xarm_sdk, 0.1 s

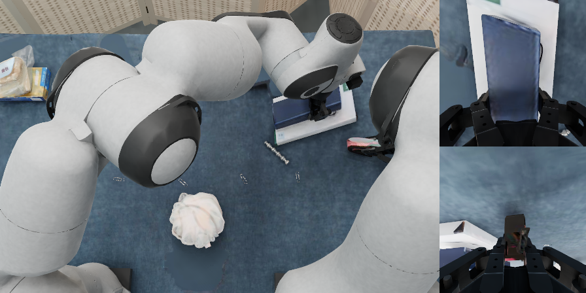R 364 -397 54, 11 70 -71, -99 14 0, 16. L 469 -247 56, 1 1 -100, -93 -37 -1, 53. Camera 11 -40 1017, 33 1 -94, 3 -100 0
right.set_servo_cartesian([364.5, -397.0, 53.9, -179.6, 44.9, -98.0])
right.set_gripper_position(160)
left.set_servo_cartesian([468.9, -247.1, 56.1, -179.5, 0.2, -68.5])
left.set_gripper_position(534)

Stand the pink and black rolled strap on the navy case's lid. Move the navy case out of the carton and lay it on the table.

right.set_servo_cartesian([363.1, -396.4, 82.7, -179.7, 44.9, -98.0])
right.set_gripper_position(5)
left.set_servo_cartesian([466.9, -246.7, 81.4, -179.8, 0.1, -68.5])
left.set_gripper_position(135)
